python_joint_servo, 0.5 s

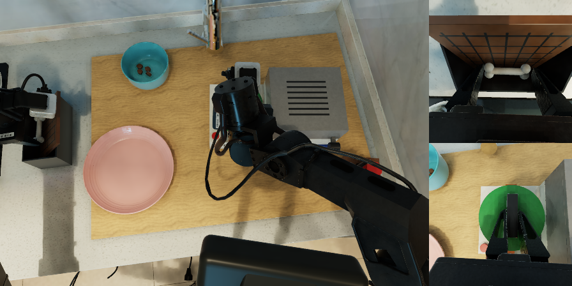R joints 50 129 -115 11 -41 16, 478 29 122, 72 9 -69, 11 -99 -2, 14. L joints 27 117 -108 61 -20 102, 388 464 67, 4 -17 -99, -97 -23 0, 65. Camera 208 44 702, 30 4 -95, 13 -99 0
right.servo_j([0.872, 2.243, -2.015, 0.195, -0.715, 0.278])
right.gripper.move(0.014)
left.servo_j([0.465, 2.038, -1.888, 1.062, -0.350, 1.772])
left.gripper.move(0.065)

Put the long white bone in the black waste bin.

right.servo_j([0.872, 2.236, -2.001, 0.182, -0.709, 0.275])
right.gripper.move(0.050)
left.servo_j([0.464, 2.038, -1.888, 1.066, -0.350, 1.771])
left.gripper.move(0.081)
